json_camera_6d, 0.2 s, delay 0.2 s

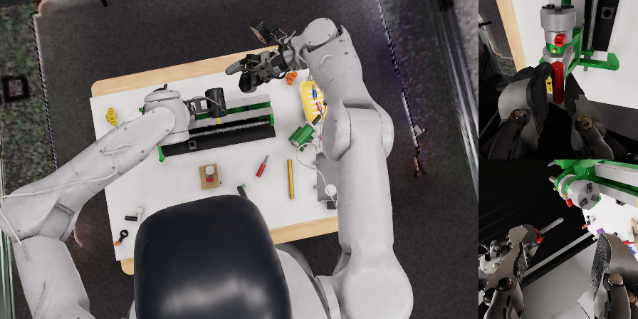R -11 -210 1178, -88 25 42, 48 35 80, 61. L -148 -108 1151, -2 -12 99, 18 98 12, 10. Camera 1361, 0 -15 -99
{"right": {"position": [-0.011, -0.210, 1.178], "rotation": [-0.050, -0.903, 0.427, 0.481, 0.353, 0.802], "gripper": 0.061}, "left": {"position": [-0.148, -0.108, 1.151], "rotation": [0.983, -0.182, -0.006, 0.181, 0.976, 0.118], "gripper": 0.010}}

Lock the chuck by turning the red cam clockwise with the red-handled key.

{"right": {"position": [-0.011, -0.210, 1.178], "rotation": [-0.050, -0.903, 0.427, 0.481, 0.353, 0.802], "gripper": 0.061}, "left": {"position": [-0.156, -0.130, 1.152], "rotation": [0.983, -0.182, -0.016, 0.183, 0.976, 0.118], "gripper": 0.000}}
